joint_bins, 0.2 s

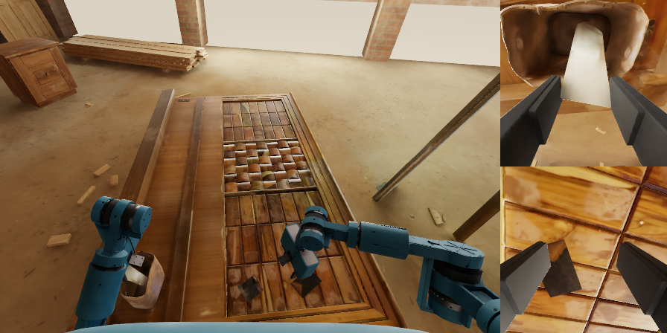R joints 145 -84 2 75 59 -74 140, 432 -140 77, -1 11 -99, 94 35 3, 58. L joints -98 -106 115 -117 29 133 84, 366 363 191, 0 19 -98, -100 3 0, 41. Torso joints 29. Base. Camera 60 1 891, 74 0 -68, 0 -100 1

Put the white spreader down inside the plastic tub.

129 127 131 125 129 129 133 195 131 129 128 130 126 123 126 126 128 128 128 128
